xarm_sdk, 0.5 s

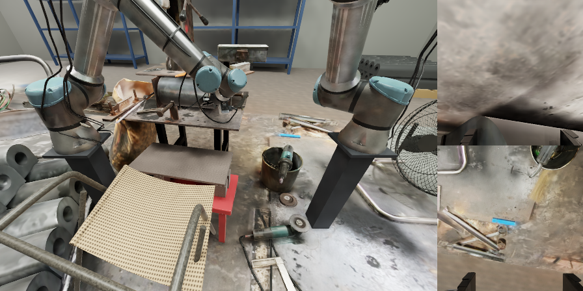R 379 -607 416, 48 0 -88, 0 100 0, 88. L 317 53 33, 70 40 -59, -43 90 10, 83. Camera -560 -1 379, 82 0 -57, 0 -100 0
right.set_servo_cartesian([379.0, -606.8, 416.2, -179.9, 28.5, -179.8])
right.set_gripper_position(849)
left.set_servo_cartesian([316.7, 53.1, 33.2, 170.3, 53.2, -162.3])
left.set_gripper_position(807)

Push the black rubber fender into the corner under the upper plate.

right.set_gripper_position(850)
left.set_servo_cartesian([323.3, 66.8, 34.2, 169.3, 53.5, -162.7])
left.set_gripper_position(790)
